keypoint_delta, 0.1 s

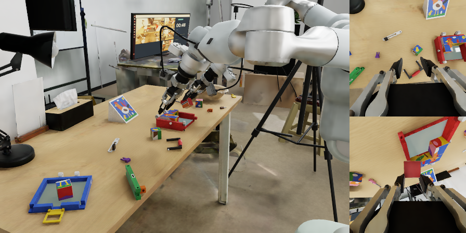R 55 383 1319, -64 74 20, -58 -30 -76, 38. L -39 342 1033, -44 85 27, 46 -4 89, 46. Camera 484, 0 33 94, 100 0 0

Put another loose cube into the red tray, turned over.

R502513477474474507492485519 L500500500502500504498500496
